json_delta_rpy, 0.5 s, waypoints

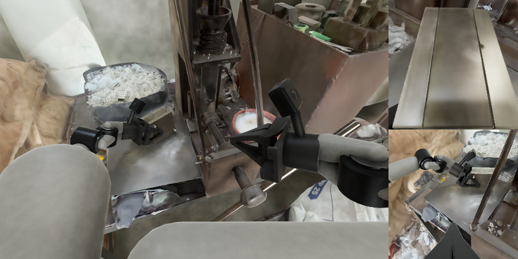R 300 -17 363, 50 79 -37, 80 -58 -15, 0. L 553 206 132, 53 -69 -50, -71 -68 19, 59. Base. Camera 63 60 640, 70 0 -72, 0 -100 -1

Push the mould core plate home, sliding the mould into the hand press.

{"right": {"position": {"x": -25.5, "y": -41.7, "z": 3.2}, "rotation": {"roll": 4.4, "pitch": 0.8, "yaw": -6.3}}, "left": {"position": {"x": 13.8, "y": -19.5, "z": -0.3}, "rotation": {"roll": -0.5, "pitch": 0.7, "yaw": -0.9}, "grip": 0.34}, "base": {"forward": 0.0, "left": 0.0, "turn_left": -0.1}}
